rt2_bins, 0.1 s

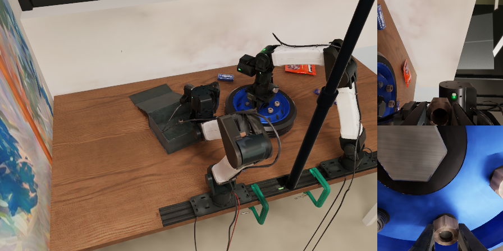R 316 -27 95, -2 0 -100, -89 -46 2, 20. L 329 162 239, 80 -60 -1, 1 0 100, 20. Camera -487 511 912, 68 -21 -70, -29 -96 0

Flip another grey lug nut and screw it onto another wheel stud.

0 128 128 128 128 128 128 219 128 128 128 129 128 128 220
